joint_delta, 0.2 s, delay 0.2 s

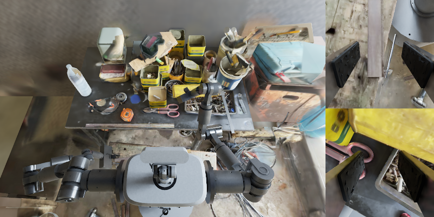R joints 154 -109 -85 -85 -7 125 -20, 563 -130 144, 38 20 -90, 47 -89 0, 42. L joints -78 -31 150 -116 -33 32 29, 237 381 -271, 6 -48 -88, -99 -13 0, 55. Camera -109 -4 1235, 47 2 -88, 1 -100 -1

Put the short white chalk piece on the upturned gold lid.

R432524531437421529480500 L500500500500500500500498
